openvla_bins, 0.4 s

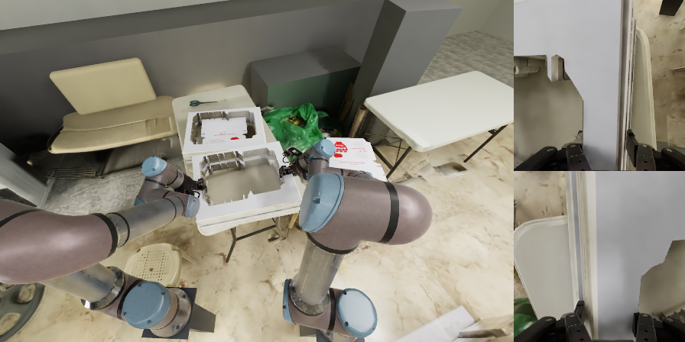R 144 22 1076, -38 35 86, -92 -5 -38, 53. L -269 102 1028, 32 38 87, -91 38 17, 52. Camera 958, -2 -62 -79

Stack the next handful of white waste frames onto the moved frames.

128 130 131 128 128 128 37 127 130 130 128 128 128 36
